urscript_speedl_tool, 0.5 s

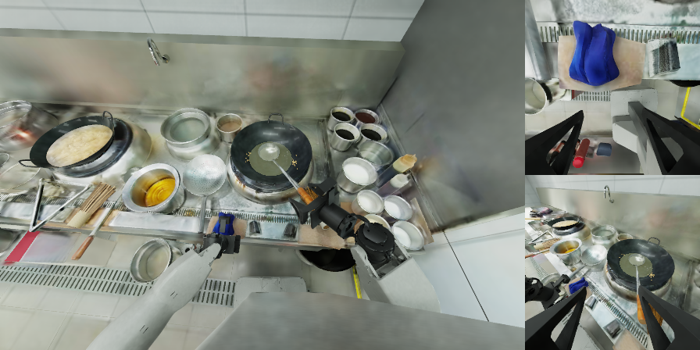R 119 452 222, -55 37 74, 80 0 60, 78. L -156 764 141, 1 97 24, 100 1 -6, 89. Base. Camera 846, 0 84 54, 100 0 0

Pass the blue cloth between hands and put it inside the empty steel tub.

speedl(in_tool([0.000, 0.000, 0.000, 0.00, 0.00, 0.00]), a=5) # right
rq_move(35) # right
speedl(in_tool([0.000, 0.000, 0.000, 0.00, 0.00, 0.00]), a=5) # left
rq_move(3) # left
set_base([0.042, 0.026, -0.013])
